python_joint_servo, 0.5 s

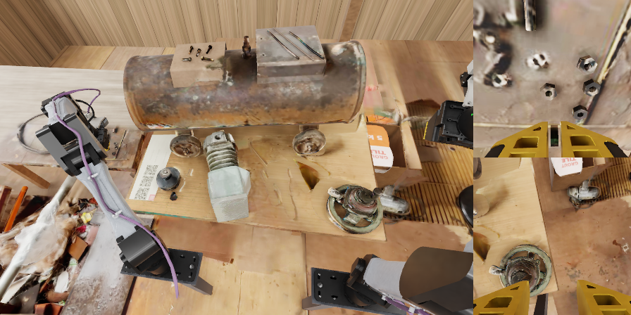R joints -24 77 96 -84 -5 -12, 254 -350 297, 43 -10 -90, -20 -98 1, 29. L joints 45 155 139 -71 3 32, 371 615 -24, 6 -1 -100, 23 -97 2, 4. Camera -90 -20 694, 54 14 -83, 14 -99 -7
right.servo_j([-0.423, 1.340, 1.675, -1.461, -0.088, -0.208])
right.gripper.move(0.029)
left.servo_j([0.792, 2.709, 2.423, -1.244, 0.049, 0.555])
left.gripper.move(0.004)

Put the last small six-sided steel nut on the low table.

left.servo_j([0.791, 2.746, 2.419, -1.204, 0.028, 0.529])
left.gripper.move(0.000)
